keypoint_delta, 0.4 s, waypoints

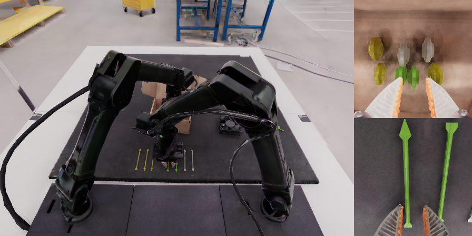R -25 614 392, 4 100 -2, 100 -4 -4, 20. L -11 589 617, 0 99 17, 100 1 -10, 21. Camera 629, 0 69 72, 100 0 0

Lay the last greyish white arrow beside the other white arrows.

R549464508489498501499501503 L500443501507499499498500500
